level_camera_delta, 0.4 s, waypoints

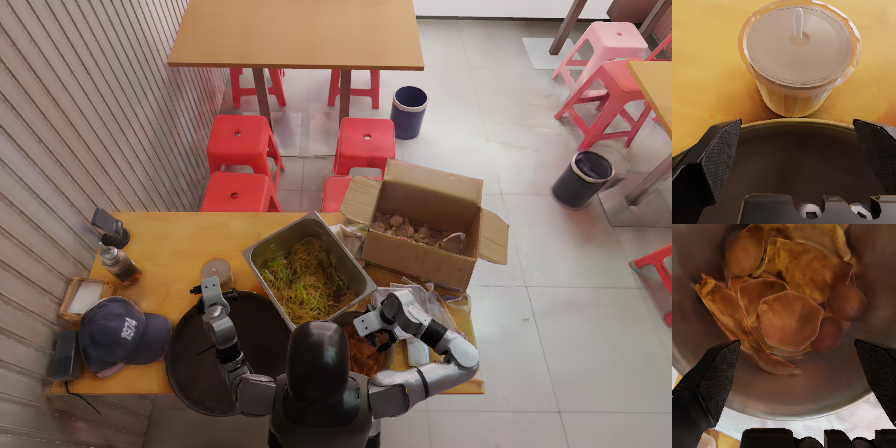R 115 1092 336, -34 92 -18, -41 2 91, 82. L -327 1128 475, -21 65 73, 96 -1 28, 82. Camera 1193, 1 84 54, 100 -2 0

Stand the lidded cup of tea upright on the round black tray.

R499497503501500502500 L501495504502500501500
